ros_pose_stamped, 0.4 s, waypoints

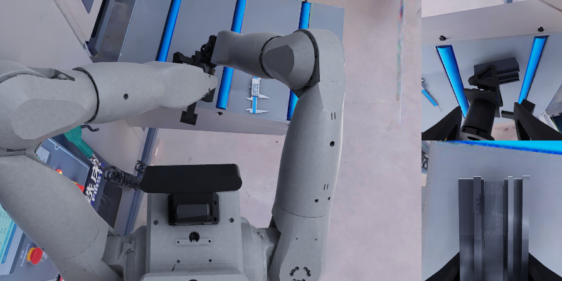R 598 4 41, 2 39 -92, 100 -9 -1, 52. L 473 -3 211, 33 7 -94, 22 96 15, 51. Camera 14 -23 1170, 30 -2 -95, -3 -100 1
right_pose: {position: {x: 0.5984, y: 0.0037, z: 0.0414}, orientation: {x: -0.726, y: -0.659, z: -0.141, w: 0.138}}
right_gripper: {position: 0.0524}
left_pose: {position: {x: 0.4728, y: -0.0026, z: 0.2111}, orientation: {x: 0.122, y: 0.978, z: 0.055, w: 0.163}}
left_gripper: {position: 0.0511}

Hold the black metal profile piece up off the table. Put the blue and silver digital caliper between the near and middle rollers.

right_pose: {position: {x: 0.6017, y: 0.0033, z: 0.0311}, orientation: {x: -0.727, y: -0.659, z: -0.141, w: 0.133}}
right_gripper: {position: 0.0806}
left_pose: {position: {x: 0.4715, y: -0.0021, z: 0.2103}, orientation: {x: 0.123, y: 0.978, z: 0.055, w: 0.161}}
left_gripper: {position: 0.0523}
